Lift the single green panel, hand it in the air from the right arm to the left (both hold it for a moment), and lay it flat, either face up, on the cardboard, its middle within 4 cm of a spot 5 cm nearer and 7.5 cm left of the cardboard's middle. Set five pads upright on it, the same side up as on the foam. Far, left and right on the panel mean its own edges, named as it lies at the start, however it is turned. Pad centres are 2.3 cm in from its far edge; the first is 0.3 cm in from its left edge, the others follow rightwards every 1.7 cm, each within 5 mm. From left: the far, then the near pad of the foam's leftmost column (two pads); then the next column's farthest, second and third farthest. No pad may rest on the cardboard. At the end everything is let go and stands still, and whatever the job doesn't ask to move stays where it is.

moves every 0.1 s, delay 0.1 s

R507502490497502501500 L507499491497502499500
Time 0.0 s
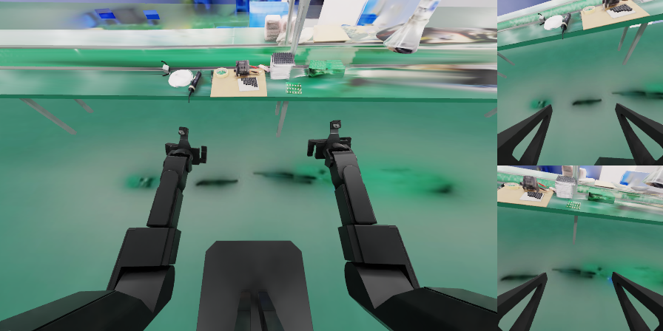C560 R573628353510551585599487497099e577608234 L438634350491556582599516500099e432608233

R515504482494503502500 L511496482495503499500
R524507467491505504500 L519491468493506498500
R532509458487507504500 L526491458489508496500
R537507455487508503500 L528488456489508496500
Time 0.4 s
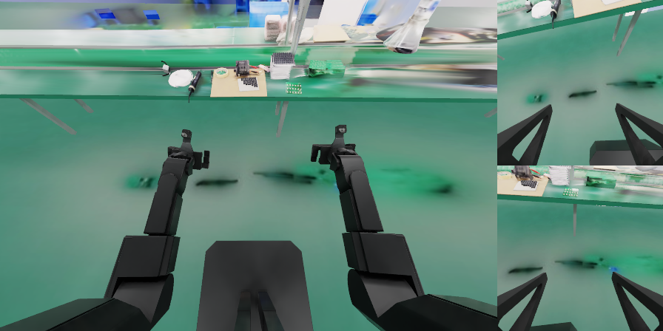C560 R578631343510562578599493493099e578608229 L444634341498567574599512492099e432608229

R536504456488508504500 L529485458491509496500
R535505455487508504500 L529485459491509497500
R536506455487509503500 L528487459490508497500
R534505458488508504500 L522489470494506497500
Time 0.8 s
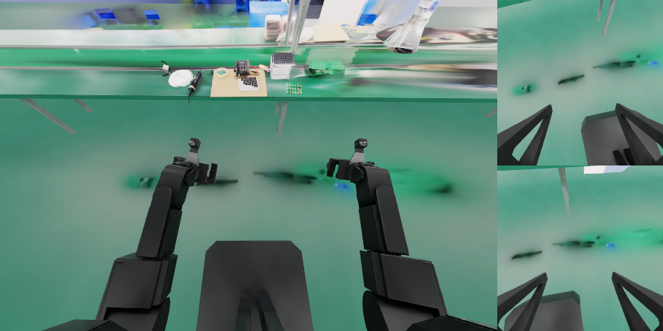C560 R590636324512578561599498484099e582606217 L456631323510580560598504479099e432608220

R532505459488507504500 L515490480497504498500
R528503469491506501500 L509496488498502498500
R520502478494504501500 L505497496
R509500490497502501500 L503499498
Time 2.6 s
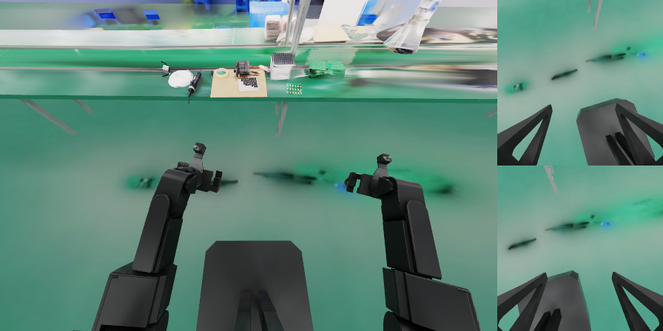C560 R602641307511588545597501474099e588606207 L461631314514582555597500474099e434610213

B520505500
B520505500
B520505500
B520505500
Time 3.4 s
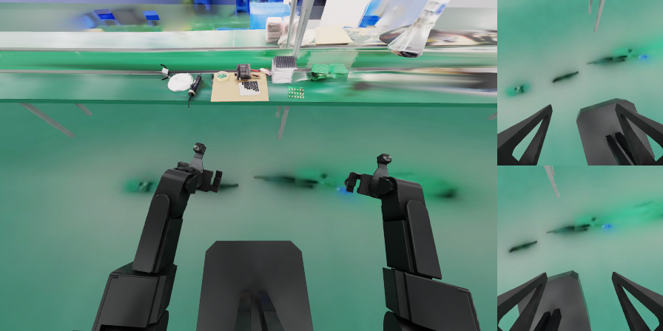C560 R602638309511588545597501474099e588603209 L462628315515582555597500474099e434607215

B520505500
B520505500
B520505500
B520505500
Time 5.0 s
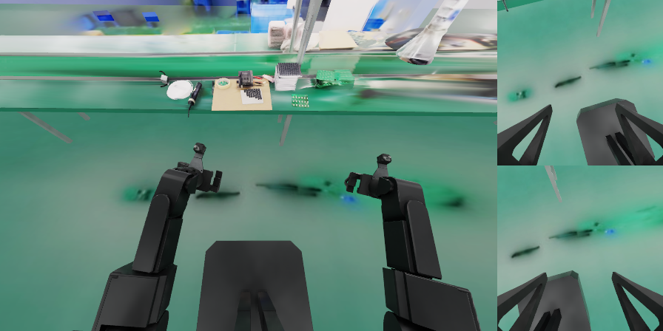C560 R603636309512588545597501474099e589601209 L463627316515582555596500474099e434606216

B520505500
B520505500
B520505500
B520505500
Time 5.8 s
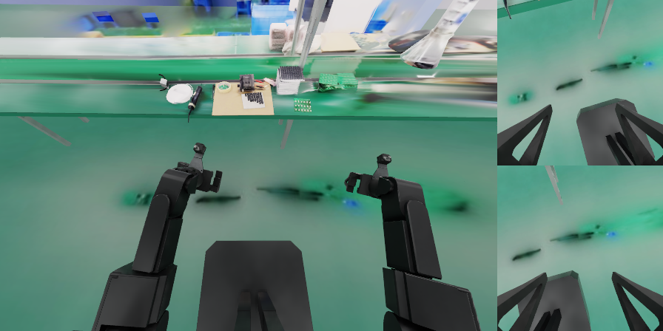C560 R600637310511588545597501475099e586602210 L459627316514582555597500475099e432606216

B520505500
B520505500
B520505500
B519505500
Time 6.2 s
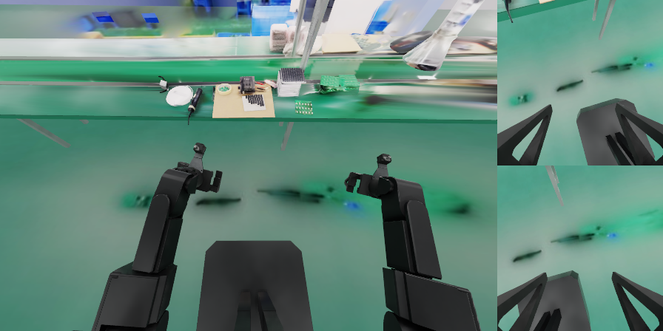C560 R599638308512588545596501474099e584603208 L458628316515582555596500473099e429607215

B519505500
B519505500
B520505500
B520505500
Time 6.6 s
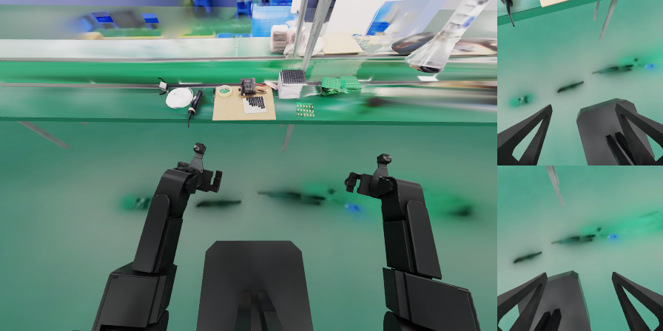C560 R600636306512588545596501474099e585601206 L459626314515582555596500473099e430605214

B520505500
B520505500
B520504500
B520504500
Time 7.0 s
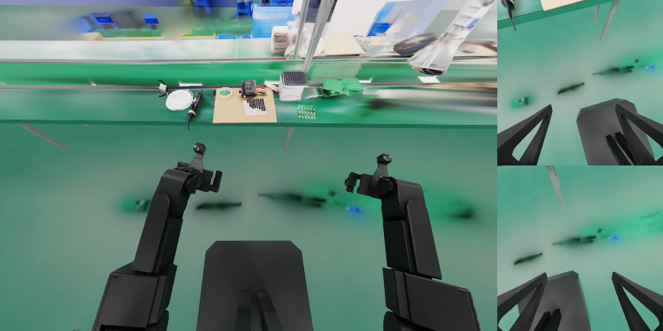C560 R603637309511588545597501475099e589602209 L462628315514582555597500474099e434607215

B520505500
B520505500
B520505500
B520505500
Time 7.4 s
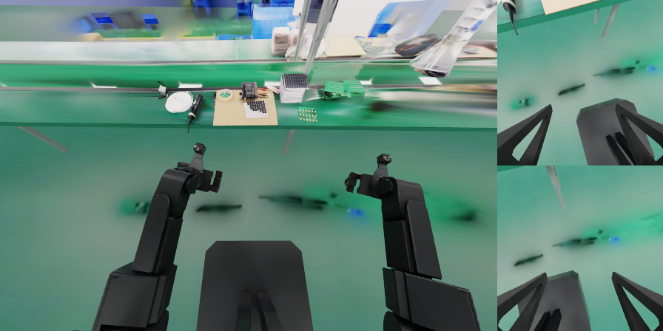C560 R603636308511588545597501474099e588601208 L462627315515582555596500474099e434605215

B520505500
B520505500
B520505500
B520505500
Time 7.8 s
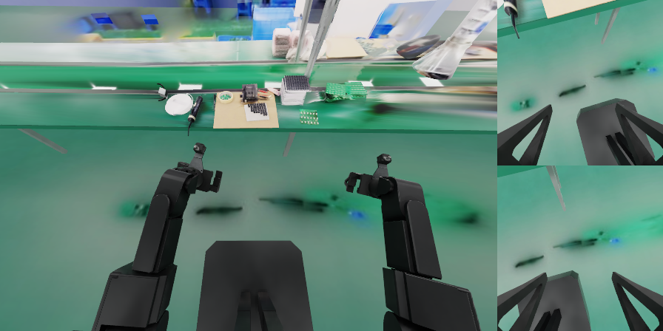C560 R602637308511588545597501475099e588602208 L461628314514582555597500474099e434606214

B520505500
B520505500
B520505500
B520505500
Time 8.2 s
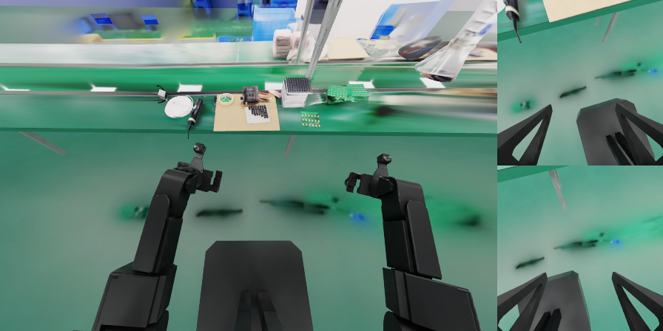C560 R601636310511588545597501475099e588601210 L460626316514582555597500475099e433605215

B520505500
B520505500
B520505500
B520505500
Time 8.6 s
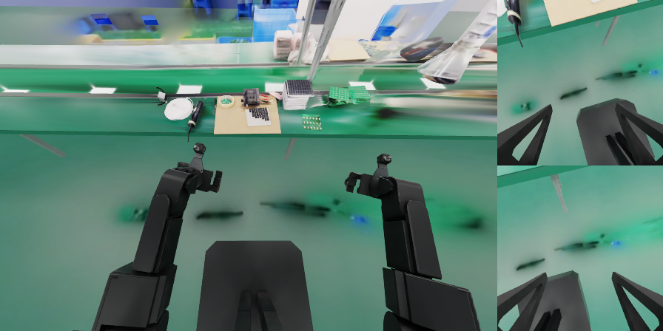C560 R604640309512588545597501474099e589605210 L463630317515582555596500474099e435609217

B520505500
B520505500
B520505500
B520505500
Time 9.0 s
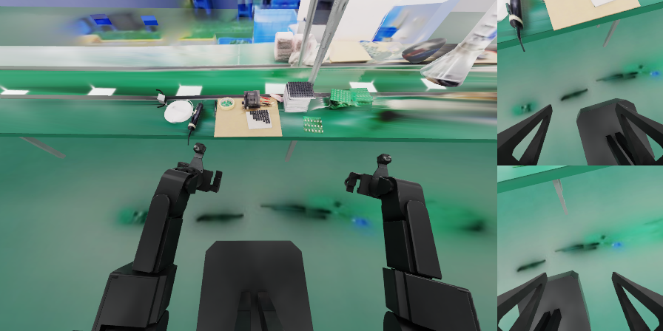C559 R601637310511588545597501474099e587602210 L461627317515582555597500474099e433606217

B520505500
B520505500
B520505500
B520505500
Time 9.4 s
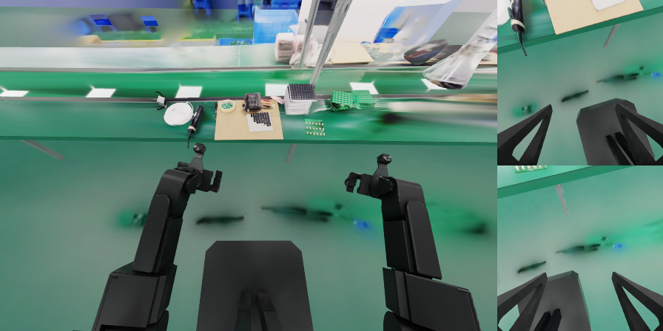C561 R603635307511588545597501475099e590600207 L462625313514582555597500475099e435604212

B520505500
B520505500
B520505500
B519504500
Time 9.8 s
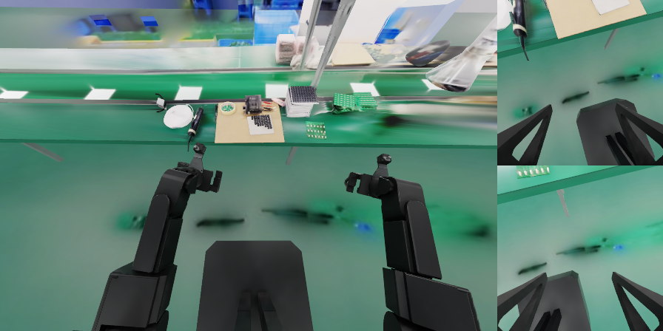C560 R602634308511588545597501474099e588599208 L462624315515582555597500474099e434603215

B519504500
B519505500
B520505500
B520505500
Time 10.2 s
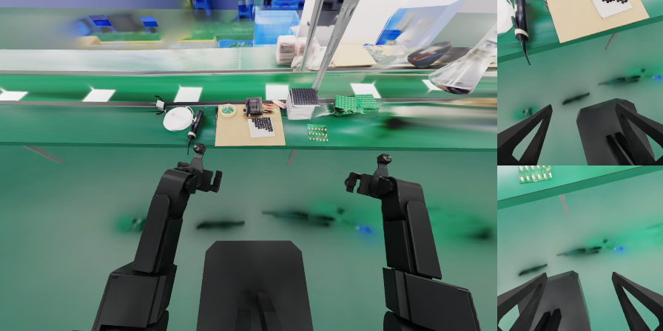C560 R602637306511588545597501474099e588602206 L462627313515582555596500474099e433606213

B520505500
B520505500
B520505500
B520505500
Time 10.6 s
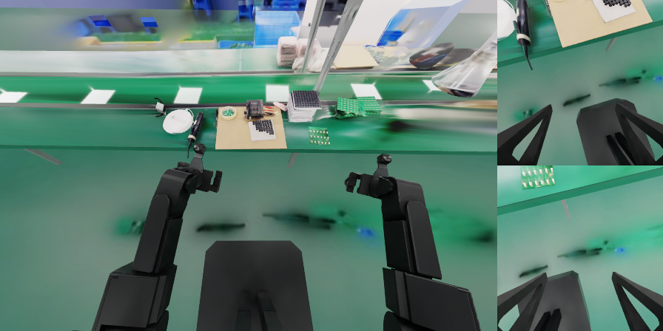C560 R602636306512588545596501473099e586601207 L461626316515582555596500472099e431605216

B520505500
B520505500
B520505500
B520505500
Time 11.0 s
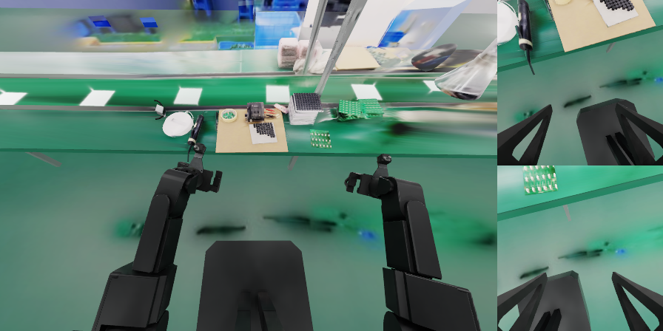C561 R602636303511588545597501474099e588601203 L462626310515582555596500474099e433605210

B520505500
B520505500
B520505500
B520505500
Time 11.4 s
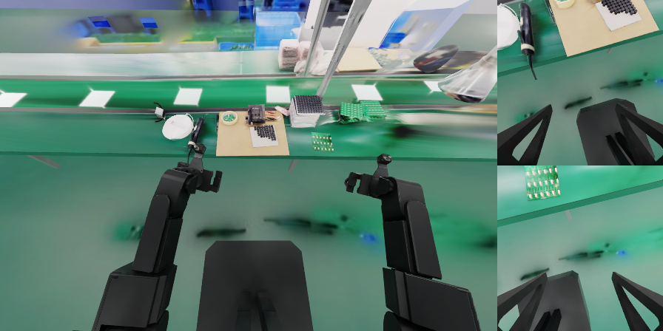C560 R606638305511588545597501475099e592603205 L465628311514582555597500474099e437607211

B520505500
B520505500
B520505500
B520505500
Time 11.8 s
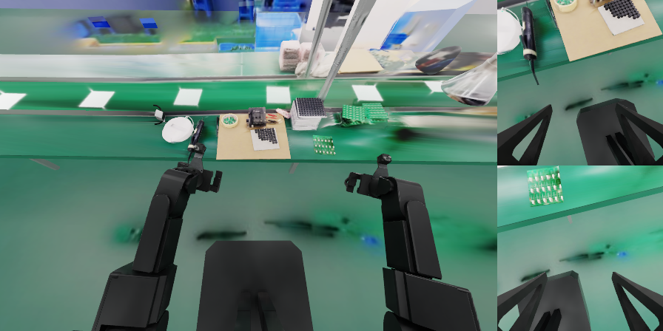C560 R602637307512588545596501474099e587602207 L461627315515582555596500473099e432606215

B520505500
B520505500
B520505500
B520505500
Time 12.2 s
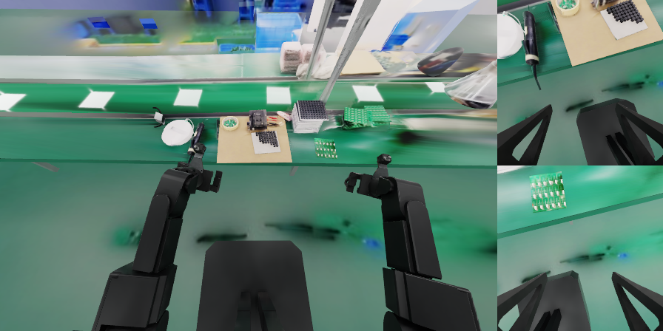C560 R605640307512588545597501474099e590605207 L464630315515582555596500473099e436609214

B520505500
B520505500
B520505500
B520504500
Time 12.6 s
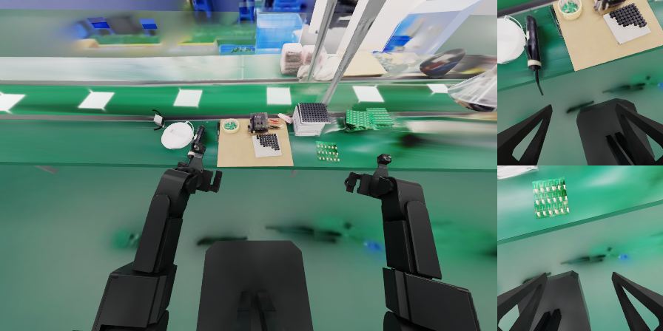C559 R603637310512588545597501474099e589602210 L463627318515582555596500474099e434606217

B520504500
B520505500
B520505500
B520505500
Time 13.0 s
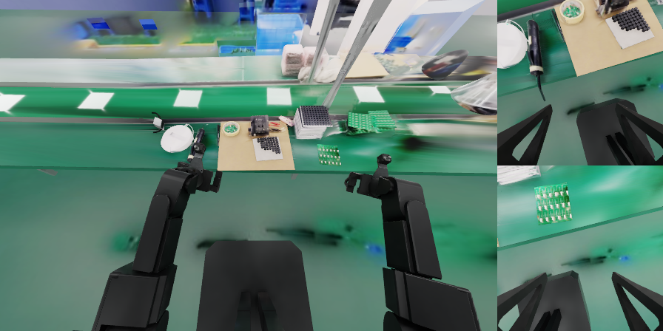C560 R602635306512588545597501474099e587600207 L461626314515582555596500473099e433605214

B520505500
B520505500
B520505500
B520505500
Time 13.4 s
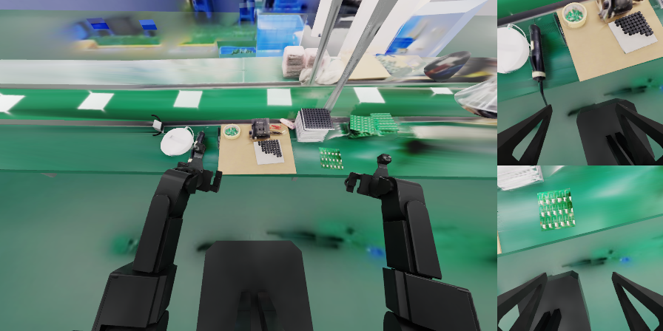C560 R604638306512588545596501473099e588603207 L463628315515582555596500473099e434607215

B520505500
B520505500
B519505500
B519505500
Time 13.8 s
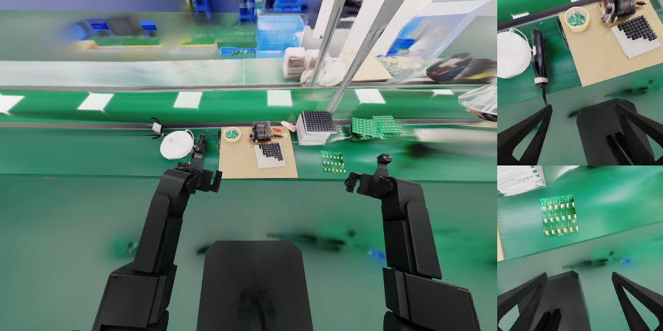C560 R601636306511588545597501475099e588601206 L461626313514582555597500474099e433605212

B519505500
B520505500
B520505500
B520505500
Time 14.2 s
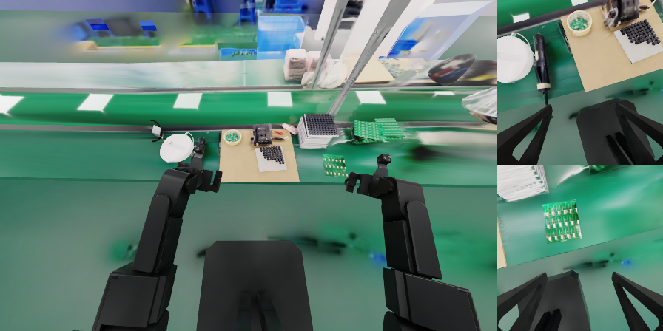C559 R602637308512588545596501473099e586602208 L461627317515582555596500473099e432606217

B520505500
B520505500
B520505500
B520505500
